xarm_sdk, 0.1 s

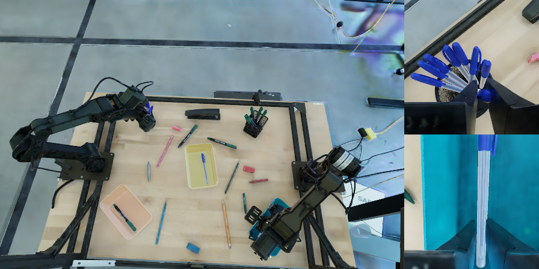R -228 -252 51, 5 2 -100, -59 -81 -4, 7. L 207 259 155, 51 -25 -82, -62 -77 -15, 8. Camera -298 -6 1039, 42 1 -91, 5 -100 1
right.set_servo_cartesian([-228.5, -251.9, 50.9, -177.6, -1.8, -36.2])
right.set_gripper_position(78)
left.set_servo_cartesian([206.9, 258.8, 155.5, -169.5, -33.4, -44.5])
left.set_gripper_position(82)

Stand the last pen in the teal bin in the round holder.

right.set_servo_cartesian([-228.7, -251.6, 65.2, -177.9, -1.8, -36.0])
right.set_gripper_position(0)
left.set_servo_cartesian([205.5, 257.4, 142.7, -168.1, -33.3, -45.2])
left.set_gripper_position(0)
